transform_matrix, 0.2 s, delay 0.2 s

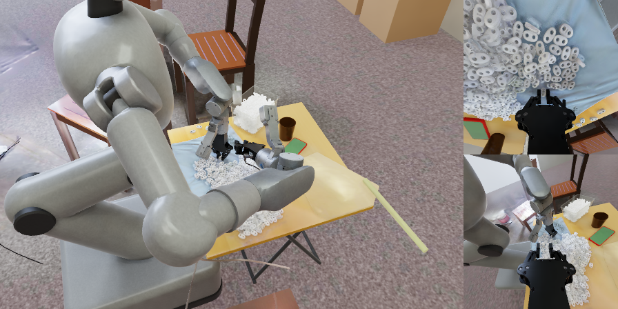R 301 -135 261, -12 90 -41, 96 0 -29, 22. L 297 67 11, 0 -1 -100, -68 74 0, 12. Camera 1 -889 1052, 23 66 -72, 94 -33 0
right matrix: 0.261 0.958 -0.119 0.301 0.427 -0.004 0.904 -0.135 0.866 -0.287 -0.410 0.261; gripper: 0.022
left matrix: -0.735 -0.678 -0.005 0.297 -0.678 0.735 -0.007 0.067 0.008 -0.002 -1.000 0.011; gripper: 0.012

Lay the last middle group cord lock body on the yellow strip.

right matrix: 0.262 0.958 -0.119 0.301 0.427 -0.004 0.904 -0.135 0.866 -0.287 -0.410 0.261; gripper: 0.023
left matrix: -0.694 -0.720 -0.011 0.276 -0.720 0.694 -0.003 0.114 0.010 0.006 -1.000 0.042; gripper: 0.005
